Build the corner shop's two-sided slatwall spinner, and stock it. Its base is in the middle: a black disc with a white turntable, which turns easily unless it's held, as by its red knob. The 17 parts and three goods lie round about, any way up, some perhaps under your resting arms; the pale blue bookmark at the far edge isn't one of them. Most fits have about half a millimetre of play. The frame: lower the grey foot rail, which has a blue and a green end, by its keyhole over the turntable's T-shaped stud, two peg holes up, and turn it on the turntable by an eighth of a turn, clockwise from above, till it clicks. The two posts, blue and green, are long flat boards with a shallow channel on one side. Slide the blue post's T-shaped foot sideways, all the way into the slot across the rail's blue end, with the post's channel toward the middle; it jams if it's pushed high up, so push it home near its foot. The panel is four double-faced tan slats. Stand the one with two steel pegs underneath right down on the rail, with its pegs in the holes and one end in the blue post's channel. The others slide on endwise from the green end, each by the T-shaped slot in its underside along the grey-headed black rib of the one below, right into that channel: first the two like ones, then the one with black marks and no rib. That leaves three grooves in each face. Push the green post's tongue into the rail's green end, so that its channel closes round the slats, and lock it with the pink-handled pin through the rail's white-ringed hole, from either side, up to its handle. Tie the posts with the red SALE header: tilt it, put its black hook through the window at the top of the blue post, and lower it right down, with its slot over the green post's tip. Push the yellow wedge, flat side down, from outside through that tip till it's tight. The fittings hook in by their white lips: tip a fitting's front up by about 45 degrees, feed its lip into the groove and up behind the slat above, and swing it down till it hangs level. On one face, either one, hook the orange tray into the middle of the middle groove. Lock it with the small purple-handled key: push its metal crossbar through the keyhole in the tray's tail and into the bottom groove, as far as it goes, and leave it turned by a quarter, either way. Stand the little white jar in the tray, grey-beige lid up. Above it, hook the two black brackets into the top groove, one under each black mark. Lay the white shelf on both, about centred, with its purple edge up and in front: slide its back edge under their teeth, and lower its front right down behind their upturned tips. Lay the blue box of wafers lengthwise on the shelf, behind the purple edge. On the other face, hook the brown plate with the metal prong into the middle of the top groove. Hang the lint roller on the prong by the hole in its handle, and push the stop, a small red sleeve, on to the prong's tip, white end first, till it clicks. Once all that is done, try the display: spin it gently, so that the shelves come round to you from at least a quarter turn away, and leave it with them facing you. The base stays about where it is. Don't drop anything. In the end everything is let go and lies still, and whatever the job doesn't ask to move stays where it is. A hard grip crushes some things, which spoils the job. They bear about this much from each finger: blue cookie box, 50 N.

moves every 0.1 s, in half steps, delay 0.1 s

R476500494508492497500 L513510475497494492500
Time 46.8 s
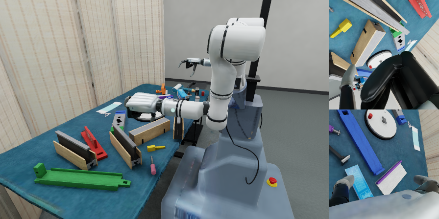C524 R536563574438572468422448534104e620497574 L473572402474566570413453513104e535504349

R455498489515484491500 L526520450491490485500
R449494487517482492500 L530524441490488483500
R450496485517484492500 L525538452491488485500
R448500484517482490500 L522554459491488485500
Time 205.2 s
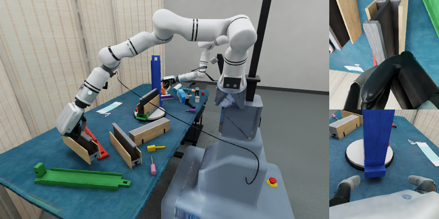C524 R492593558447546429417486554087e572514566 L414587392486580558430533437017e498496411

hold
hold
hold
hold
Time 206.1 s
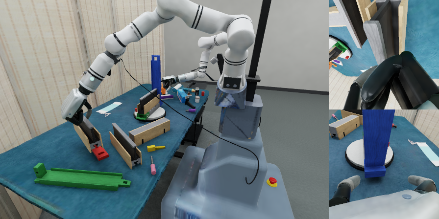C524 R492593558447546429417486554087e572514566 L421575399500581558417533454017e501478409

L536458559503532503490
L525472543503522503490
L527480544502524501490
L534482552500532500490
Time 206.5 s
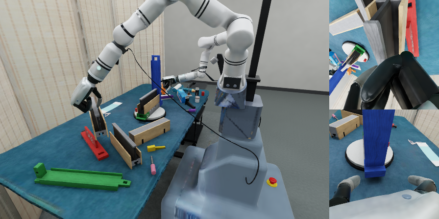C524 R492593558447546429417486554087e572514566 L428568409512581558409532473017e506467404

L526486542504522502490
L526492540503524503490
L536496548499534502490
L525496539502522501490
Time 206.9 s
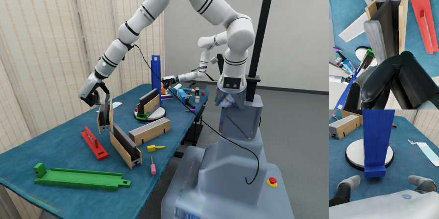C524 R492593558447546429417486554087e572514566 L435566418523581554405532493017e509463398

L521498537504522502490
L531502544502532501490
L535502556502536501490
L532504553502538501490
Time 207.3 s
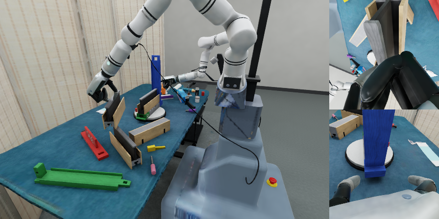C524 R492593558447546429417486554087e572514566 L441566427534581548406531513017e510464392

L529504545502538501490
L526504542503536499490
L514502528503520499490
L510500526503516499490
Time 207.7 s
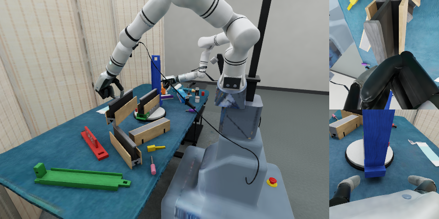C524 R492593558447546429417486554087e572514566 L446566435544581538412531537017e509469385

L511500524500520500490
L512500527503516499490
L508500521503508499490
L507502518
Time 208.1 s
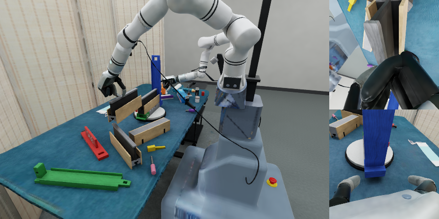C524 R492593558447546429417486554087e572514566 L448566439548581533417530547017e508472384

L507502518
L507500518
L505500518
L505500518
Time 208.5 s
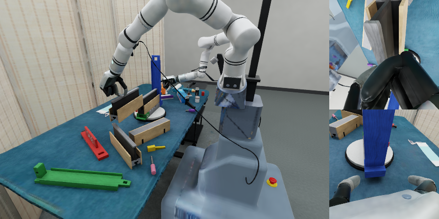C524 R492593558447546429417486554087e572514566 L449567442549581533417531547017e508471385

L503500512
L503500508
L500500504
L500500504
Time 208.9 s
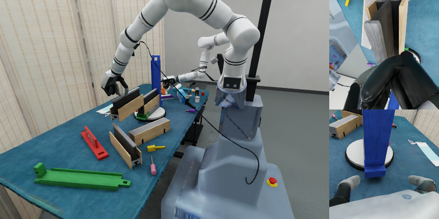C524 R492593558447546429417486554087e572514566 L450567444549581533417531547017e508471386

L500500504
L500500504
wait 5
L501498503
L502496505499498502490
hold
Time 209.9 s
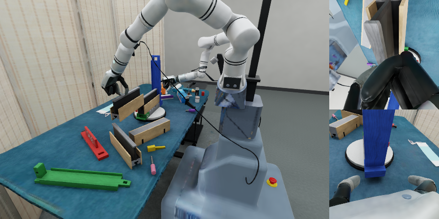C524 R492593558447546429417486554087e572514566 L450566445548581533417530547017e508471387

hold
L498500495
hold
hold
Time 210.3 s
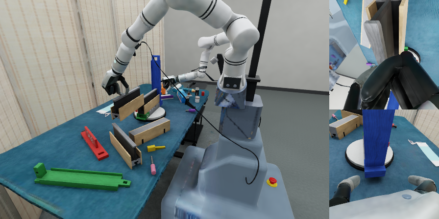C524 R492593558447546429417486554087e572514566 L450566445548581533417530547017e508470388

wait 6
L498498499
hold
hold
hold
hold
L500500500
hold
L502500505
L504500511
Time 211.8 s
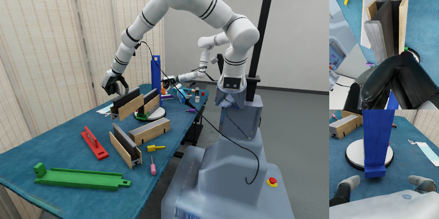C524 R492593558447546429417486554087e572514566 L450566445548581533417530547017e508469388

L505500513
L505500513
L502500510
L502500505
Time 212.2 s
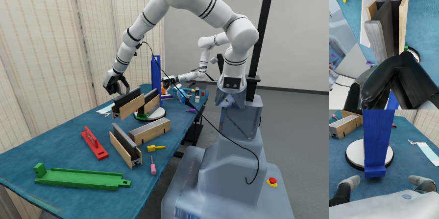C524 R492593558447546429417486554087e572514566 L451566447548581533417530547017e508469389

hold
hold
L504502511
L508502517
L509500519
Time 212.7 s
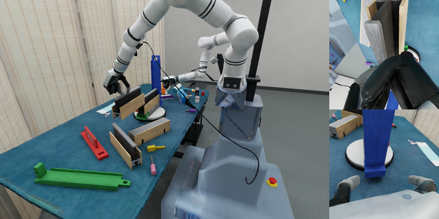C524 R492593558447546429417486554087e572514566 L451566448547582533417530546017e508468390

L508500517
L508502517
L507502518
L507502518
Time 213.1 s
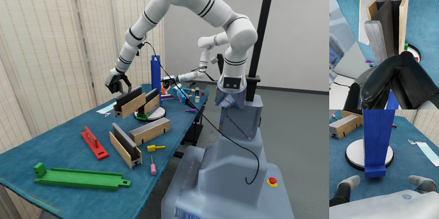C524 R492593558447546429417486554087e572514566 L452566451547582533417530546017e508467393

L504502511
L504502506
hold
hold
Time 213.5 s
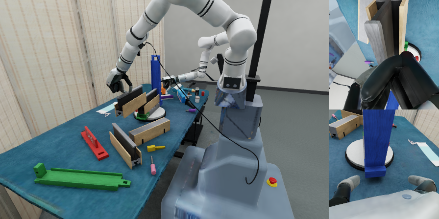C524 R492593558447546429417486554087e572514566 L453566452547582533417530547017e508466395

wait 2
L511502524
L519500547
L522500560502500501490
L521500557
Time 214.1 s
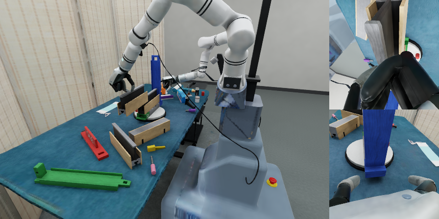C524 R492593558447546429417486554087e572514566 L455566458548581534416530546017e508465400

L522500555
L521500557
L521500557
L521500557
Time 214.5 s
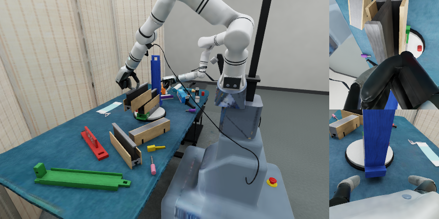C524 R492593558447546429417486554087e572514566 L460566470547581535416529546017e509462413

L519500556
L519500556
L520500554
L522500555
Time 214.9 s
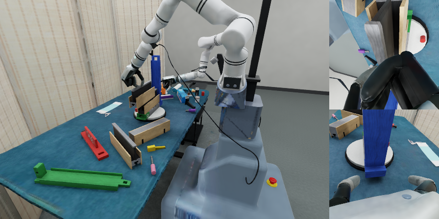C524 R492593558447546429417486554087e572514566 L464566482547581535416530546017e513461425

L519500552
L515500546
L513500536
L510500528
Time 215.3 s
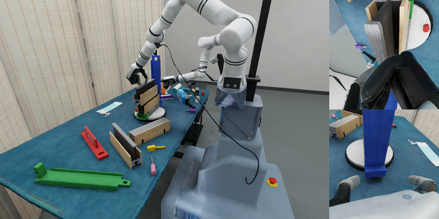C524 R492593558447546429417486554087e572514566 L468566492547581535416529546017e517461434

L508500523
L507500518
L506500516
L503500512
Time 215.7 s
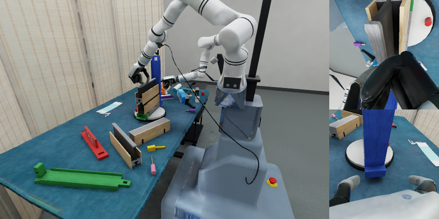C524 R492593558447546429417486554087e572514566 L470566497547581534416529546017e520462439

L505500513
L505500513
L505500513
L503500508
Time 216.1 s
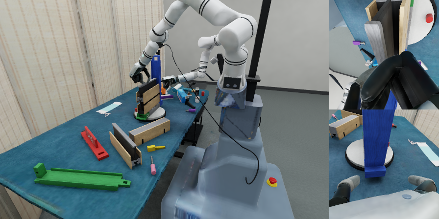C524 R492593558447546429417486554087e572514566 L471566499547581534416529546017e521463441

hold
hold
hold
L500500500500500500524
L500500500500500500524
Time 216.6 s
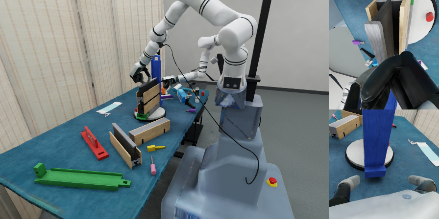C524 R492593558447546429417486554087e572514566 L471566500547581534416529546017e521463442

L500500500500500500514
L500502500500500500505
hold
hold
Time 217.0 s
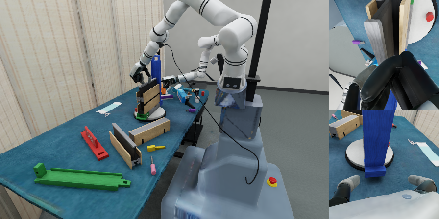C524 R492593558447546429417486554087e572514566 L471566500547581534416529546029e521462441

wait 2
L487476490
L472454479
L459442463499496502500
L465446450497492501500
L473464436497488503500
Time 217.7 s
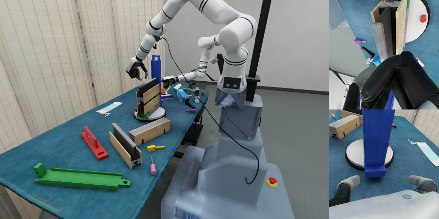C524 R492593558447546429417486554087e572514566 L466558495546582535415529545029e521459436

L479480428496484505500
L483488427494482504500
L488490458497490503500
L490496457497490503500
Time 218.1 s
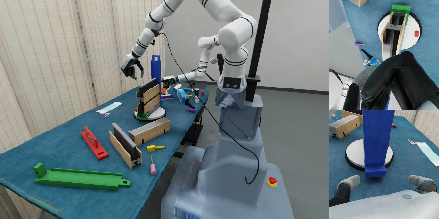C524 R492593558447546429417486554088e572514566 L462554482541584537411528535029e524453432

L491500440496484505500
L489502425493478506500
L493500456496488505500
L495506456494488504500
